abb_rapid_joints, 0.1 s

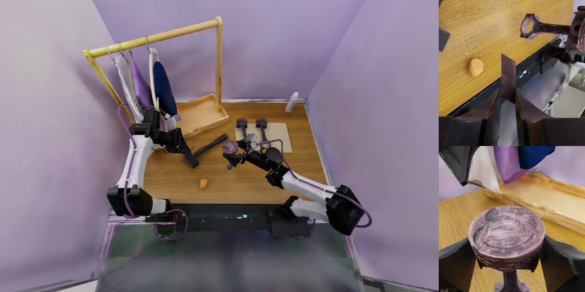R joints 42 65 29 41 -19 2, 247 -9 250, 49 87 7, 87 -49 -2, 71. L joints -1 79 79 -71 45 -4, 244 182 247, 21 -71 -67, -17 -70 69, 16. Camera -143 40 976, 49 0 -87, -1 -100 0
T_ROB_R: MoveAbsJ [41.6,65.4,29.0,41.1,-18.9,2.2], vmax, fine, tool0;
T_ROB_R: g_MoveTo 70.5;
T_ROB_L: MoveAbsJ [-0.7,79.4,79.3,-71.0,45.3,-3.8], vmax, fine, tool0;
T_ROB_L: g_MoveTo 16.2;

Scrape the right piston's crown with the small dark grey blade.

T_ROB_R: g_MoveTo 30.2;
T_ROB_L: MoveAbsJ [-0.3,74.9,68.6,-60.2,41.9,9.1], vmax, fine, tool0;
T_ROB_L: g_MoveTo 0.0;
